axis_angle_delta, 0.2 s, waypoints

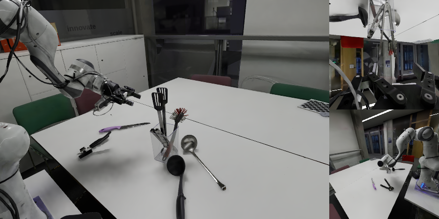R 568 57 284, 40 -84 -36, 91 42 2, 81. Camera 28 -656 639, 65 64 -42, 68 -73 -6

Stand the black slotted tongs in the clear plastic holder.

position: -0.4 0.1 0.0; rotation: 0.29 0.82 -0.49 1.6; gripper: 8.0
